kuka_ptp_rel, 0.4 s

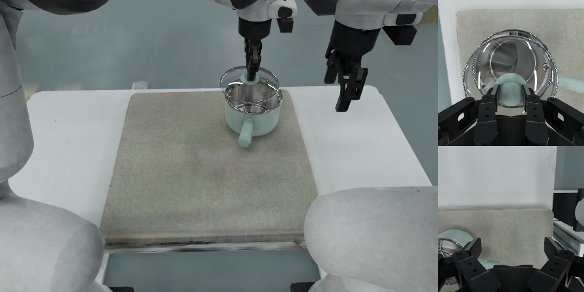R joints 0 -40 -1 -154 0 113 44, 327 -254 303, -3 2 -100, -100 0 3, 85. L joints -17 20 -19 -104 9 124 4, 530 -107 222, 2 1 -100, -100 -1 -2, 30. Camera -195 -14 722, 68 -1 -74, -2 -100 -1

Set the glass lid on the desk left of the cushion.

L: PTP_REL {A1 3.04, A2 -6.19, A3 0.39, A4 -8.21, A5 -2.34, A6 2.50, A7 3.94}
L: GRIP(0.0)
